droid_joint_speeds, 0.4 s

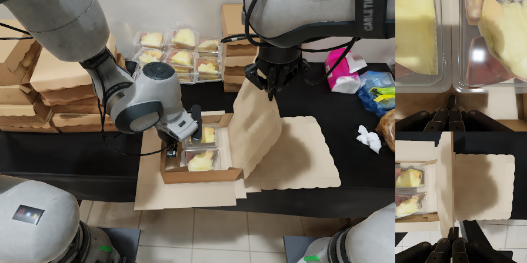R joints 26 -35 6 -149 -2 112 27, 304 -140 317, 1 -9 -100, 7 -99 9, 3. L joints -8 15 -16 -156 30 170 31, 328 116 18, 1 0 -100, -100 -8 -1, 0. Camera -101 -5 724, 59 5 -81, 5 -100 -3

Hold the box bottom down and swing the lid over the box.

[0.05, 0.15, 0.13, 0.15, 0.03, -0.02, 0.16, 1.00, -0.01, 0.01, 0.01, 0.00, 0.01, 0.00, -0.01, 1.00]
